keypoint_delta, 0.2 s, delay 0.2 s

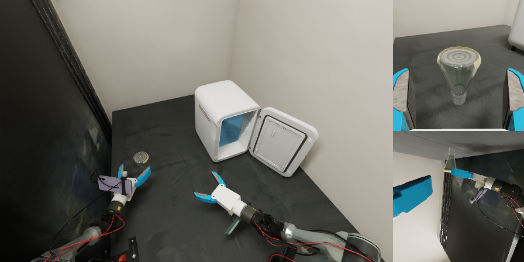R 28 752 400, -73 17 66, -65 11 -75, 113. L -333 798 520, 11 17 98, 99 0 -11, 128. Camera 934, -1 71 71, 100 1 0

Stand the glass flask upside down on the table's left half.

done
